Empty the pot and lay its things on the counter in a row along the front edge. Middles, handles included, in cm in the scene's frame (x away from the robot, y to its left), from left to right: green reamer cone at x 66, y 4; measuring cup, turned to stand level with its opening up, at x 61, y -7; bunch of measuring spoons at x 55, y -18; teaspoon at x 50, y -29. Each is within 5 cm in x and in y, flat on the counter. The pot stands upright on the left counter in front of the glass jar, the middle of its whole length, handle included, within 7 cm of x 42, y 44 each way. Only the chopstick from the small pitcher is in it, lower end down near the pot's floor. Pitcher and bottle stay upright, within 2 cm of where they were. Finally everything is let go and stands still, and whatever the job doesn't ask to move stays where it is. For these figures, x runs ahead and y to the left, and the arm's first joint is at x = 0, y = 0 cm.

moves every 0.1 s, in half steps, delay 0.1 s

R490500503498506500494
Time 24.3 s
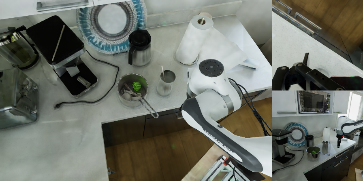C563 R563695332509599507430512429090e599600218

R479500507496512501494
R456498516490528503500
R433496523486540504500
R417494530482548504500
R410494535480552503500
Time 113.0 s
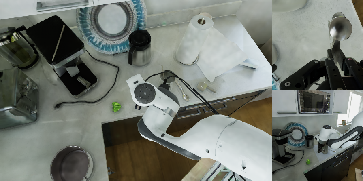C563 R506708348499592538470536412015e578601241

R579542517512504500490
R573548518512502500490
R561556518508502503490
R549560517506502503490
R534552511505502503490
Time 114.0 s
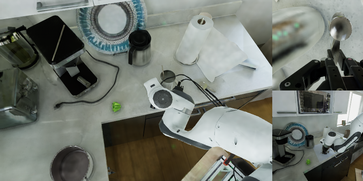C563 R525724356502590544470543415015e578603248

R504516499
R504516501
R502514500
R502514500
R500514502
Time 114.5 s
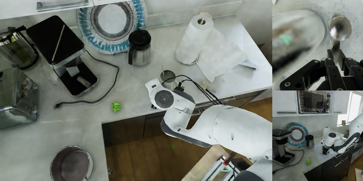C563 R527727357502590544470542415015e577603251

R500512502
R500512502
R498508502505500503514
R496504501505500503511
R496502499505500503511
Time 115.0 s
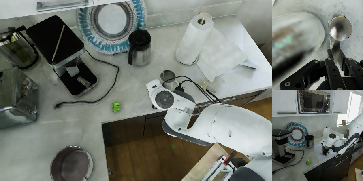C563 R528729358502590544470543415019e577604252

R496500499
R495502497
R497502494
R497504494
R499504492
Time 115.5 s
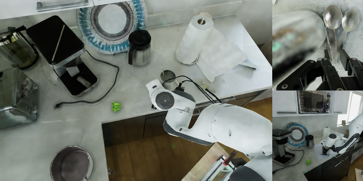C563 R527729359501589546469544416027e577604252

R499504492
R501504492
R499502494
hold
hold
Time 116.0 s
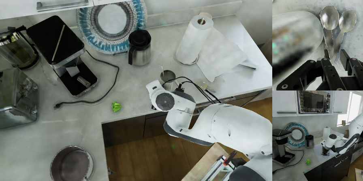C563 R527730358501589546469544416027e577604252

hold
R502496500
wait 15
R501488494
R500476488
R504448471498504500500
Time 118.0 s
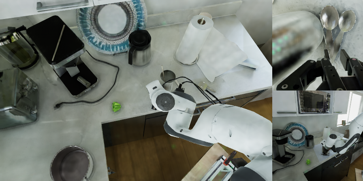C563 R527729357500589546469544416027e578603251

R508424456496506501500
R529422446488516502500
R548430439482526502500
R566450438476536503500
R575468443474540504500
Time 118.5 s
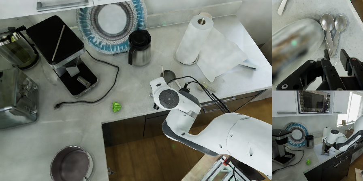C563 R531717352503591542458540418027e583600241

R576478449472542504500
R576484453471544506500
R573486462471544508500
R573486470473546508500
R568486483473546508508
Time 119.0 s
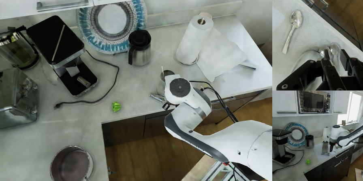C563 R548713342511597523433524430027e589599232

R566486495473548508508
R562488508473550508506
R559490518473552508500
R554496529473552508500
R552502539471552506500
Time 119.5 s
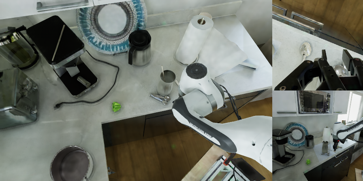C563 R561711340510599506415512448035e591599232

R549506550471552506508
R548510558471552506508
R546512568471552506506
R545514575469552506500
R543516581469552506510
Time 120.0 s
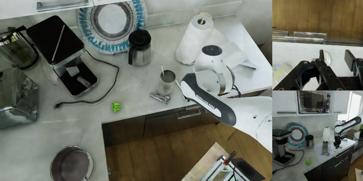C563 R573710346504599488403501476043e588601243

R542516585469552506509
R541518589471552506508
R541518589471550506500
R541520589471550506509
R541520591469550506510
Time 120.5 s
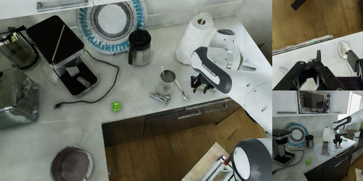C563 R584711356493596472400495508053e584607262

R541520591469550506507
R538522588471546506500
R525522575476536505500
R517522566480530505506
R512520559482526504506
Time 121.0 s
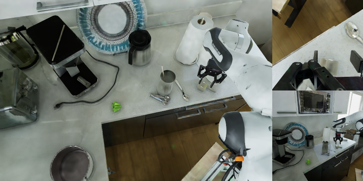C563 R594712367480590461407495537062e585619280

R509516553484522504505
R509514547486520504500
R506516542488516504500
R499516535490512503500
R496516531493512505500
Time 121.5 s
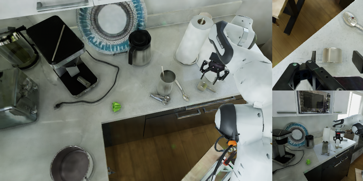C563 R598713373475587457412498548068e588628289

R496516531493512505500
R498514531491514505500
R500514528491512505500
R497516525493508505500
R493518521495506505500
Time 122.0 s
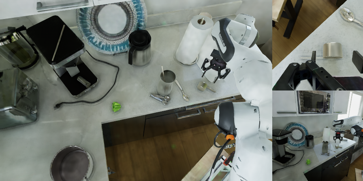C563 R599713375472585456416499554068e591632293

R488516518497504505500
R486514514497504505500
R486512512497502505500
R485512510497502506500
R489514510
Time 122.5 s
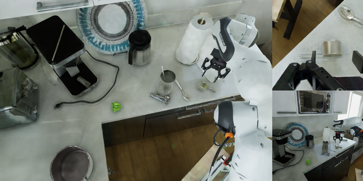C563 R599713377471585456416499555068e591635294

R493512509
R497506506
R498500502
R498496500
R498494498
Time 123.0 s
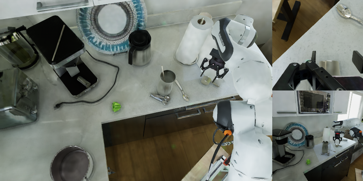C563 R599716378469584455417498555068e592638296

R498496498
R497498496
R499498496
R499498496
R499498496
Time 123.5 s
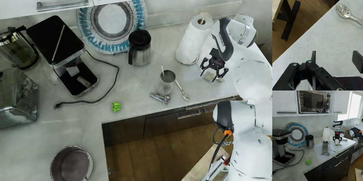C563 R598715378469584455417498555068e592638296

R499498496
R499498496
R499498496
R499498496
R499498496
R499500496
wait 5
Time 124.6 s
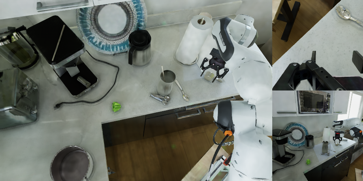C563 R598715377468583455417498555068e593637296

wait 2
R507500509504500499500
R514500516506500501500
R531500532513498504500
R542500543517498508500
R540498543517496510500
R538500543516494512500
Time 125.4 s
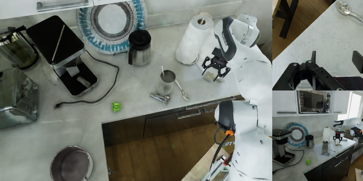C563 R601715380467585459417495556068e594637296

R534504544516494510500
R530508544516494510500
R526512541513492508500
R523512537511492507500
R519512534509492505500
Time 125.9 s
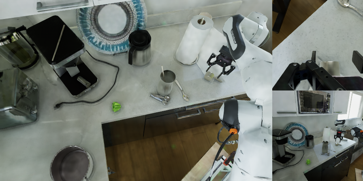C563 R606713384463586465418487556068e598638296

R519512534509494505500
R519512532509494505500
R520512531509492507500
R518512528509492505500
R513512522506492503500
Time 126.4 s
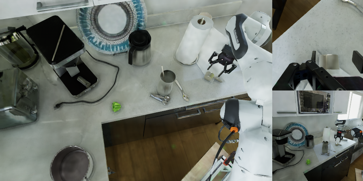C563 R609713387462587468418484555068e600640297

R509512519505494503500
R506512517505494503500
R506512517505494503500
R508512515505494503500
R508510513504494501500
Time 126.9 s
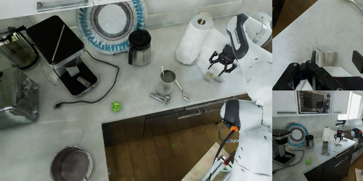C563 R609714388461587469418482554068e601642298

R506504511
R501498508
R499494504
R498494500
R499494496
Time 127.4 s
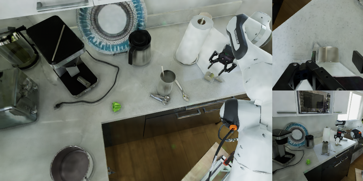C563 R610715390461587470416481552068e602644299

R499496494
R499498494
R499500494
R501500496
hold
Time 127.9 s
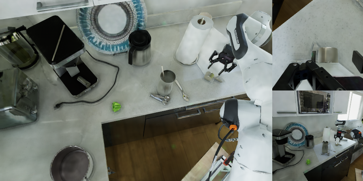C563 R610715390461587469416481551068e602645299

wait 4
R502506502498502500500
R507512507498504498500
R510528513498506498500
R511542519497508496500
R502554514499508496500
R489558510499508496500
R483552506502508498500
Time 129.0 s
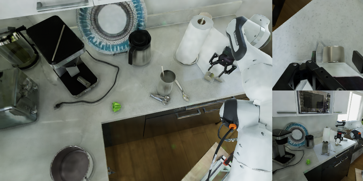C563 R612720390461586468417482553068e602647300

R478544501502506498500
R478534499
R481524497
R483514496
R485508496
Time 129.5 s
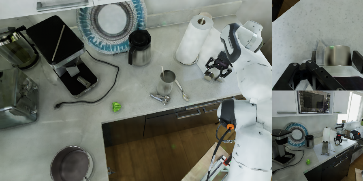C563 R609728389461586468418483554068e600647300

R488504498
R490502499
R492500499504502499460
R492500501504502499460
R494496501504502499460
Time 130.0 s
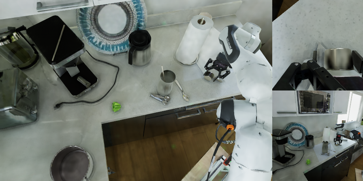C563 R609730389461586468418483555060e599646300

R494492501504502499460
R494492501504502499460
R494492503504502497460
R494484501504502497460
R492478499
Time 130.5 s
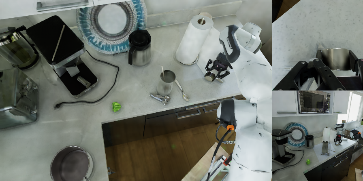C563 R609730388461586468418483555048e599645300

R491454493
R490434487
R489418481
R489408475
R492424475
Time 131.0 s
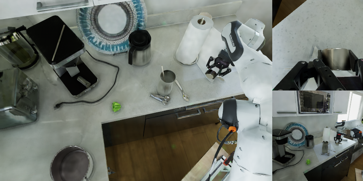C563 R607721388460587470418481554048e599641298

R495444476
R497470480497502494490
R500488484497502494490
R502496486497502492490
R502498488497502492490
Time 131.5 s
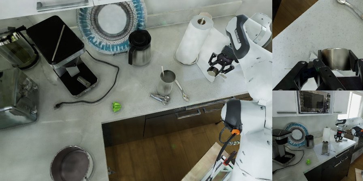C563 R606713386459586470418480554048e598636295

R503496490497502492490
R503494492497502492490
R501494494499502494490
R501496496
hold
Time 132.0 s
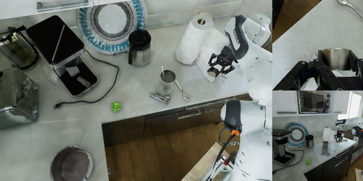C563 R606713385461587469418482554048e598636294

hold
R503504504
R501504506
R501502504
R499502504
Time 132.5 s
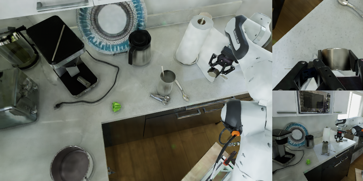C563 R606712385461587470418483555048e597634294

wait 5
R496500499
R493500495502500498490
R479500483507500493490
R467498468511502488490
R450492446516502484490
R438486428518502481490
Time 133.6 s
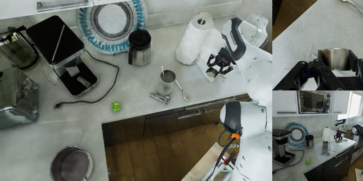C563 R604714385465590474418484554048e594630290

R431484411522502481490
R428484401522502481490
R429488397524502481490
R431490396524502481490
R431490398524502481490
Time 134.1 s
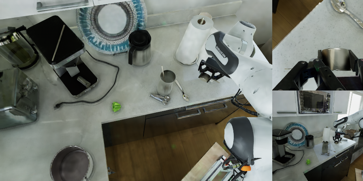C563 R592713375479597486416489553048e586613271

R434490402526502480490
R433488408526502482490
R433488410526502482490
R432486417528502482490
R433486420528502482490
